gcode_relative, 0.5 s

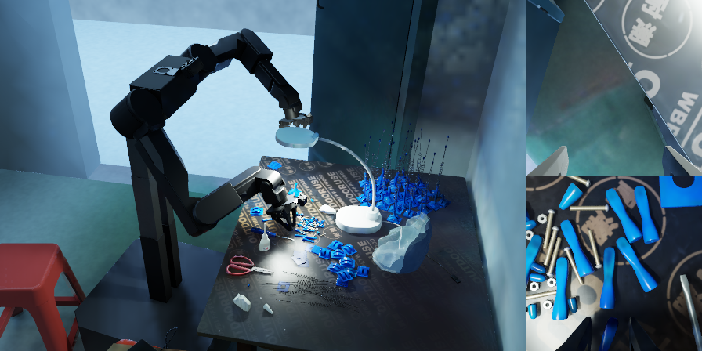R 468 -82 17, 47 -9 -88, -18 -98 1, 24. L 338 385 73, 25 -11 -96, -42 -91 0, 60. Camera 880 -1461 1204, -29 77 -56, 94 35 0

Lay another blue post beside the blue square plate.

T1 G91 G1 X0.6 Y0.1 Z0.6 A0.0 B-0.1 C-0.3 S0.0
T2 G91 G1 X0.0 Y0.0 Z0.0 A0.0 B0.0 C0.0 S60.2
